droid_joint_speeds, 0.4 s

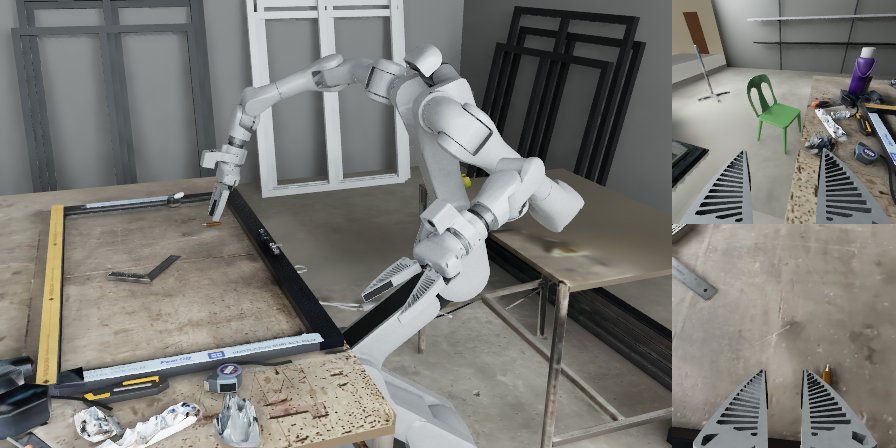R joints 39 -80 -131 -79 73 -45 24, 393 -543 64, 34 9 -93, 25 -97 0, 47. L joints 122 -5 -88 -158 -59 60 -17, 100 584 258, 81 36 -47, 41 -91 0, 93. Base. Camera 397 1692 832, -17 -92 -34, -98 18 0

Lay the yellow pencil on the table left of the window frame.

[-0.09, -0.10, 0.06, 0.32, 0.26, 0.09, -0.15, 0.59, 0.00, 0.00, 0.00, 0.00, 0.00, 0.00, 0.00, 0.21, 0.000, 0.000, 0.000]
